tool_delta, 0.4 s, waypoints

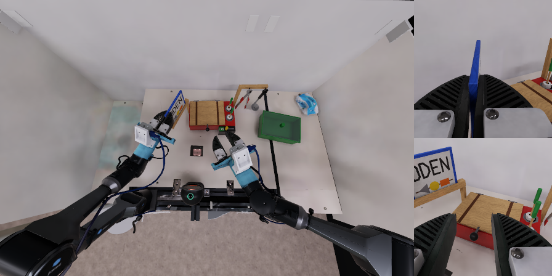R 65 463 138, -40 28 88, 91 -1 41, 35. L -158 477 240, 43 2 90, 90 0 -43, 7. Camera 691, 1 96 28, 100 -1 0

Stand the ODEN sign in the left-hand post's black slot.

R500501500500500500499 L499501500500500500533
